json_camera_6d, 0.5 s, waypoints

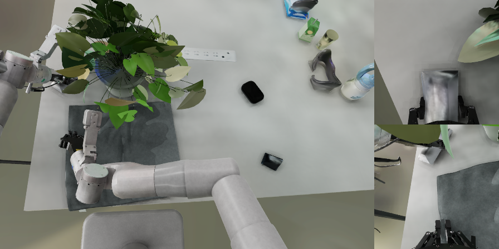R -365 34 812, -52 -45 73, 78 12 62, 8. L -430 -168 901, 3 -12 99, 91 42 3, 56. Camera 860, 19 -37 -91
{"right": {"position": [-0.365, 0.034, 0.812], "rotation": [0.363, -0.886, -0.287, 0.776, 0.117, 0.619], "gripper": 0.008}, "left": {"position": [-0.430, -0.168, 0.901], "rotation": [0.420, -0.899, -0.123, 0.907, 0.420, 0.025], "gripper": 0.056}}

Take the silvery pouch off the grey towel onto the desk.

{"right": {"position": [-0.355, 0.019, 0.784], "rotation": [0.363, -0.887, -0.285, 0.777, 0.119, 0.618], "gripper": 0.036}, "left": {"position": [-0.424, -0.180, 0.870], "rotation": [0.427, -0.895, -0.126, 0.903, 0.429, 0.016], "gripper": 0.070}}
